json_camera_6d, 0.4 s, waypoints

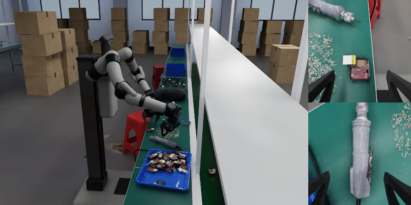R 76 180 1633, -31 80 51, 58 -27 77, 74. L -27 136 1867, -9 79 -60, -99 -4 10, 72. Camera 819, 0 -94 -34
{"right": {"position": [0.076, 0.180, 1.633], "rotation": [-0.755, -0.534, 0.380, 0.578, -0.270, 0.770], "gripper": 0.074}, "left": {"position": [-0.027, 0.136, 1.867], "rotation": [-0.051, -0.607, -0.793, -0.994, -0.042, 0.096], "gripper": 0.072}}

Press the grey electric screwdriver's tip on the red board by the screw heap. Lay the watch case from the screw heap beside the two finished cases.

{"right": {"position": [0.080, 0.198, 1.641], "rotation": [-0.758, -0.532, 0.377, 0.576, -0.276, 0.769], "gripper": 0.076}, "left": {"position": [-0.027, 0.150, 1.859], "rotation": [-0.055, -0.609, -0.791, -0.994, -0.043, 0.103], "gripper": 0.066}}
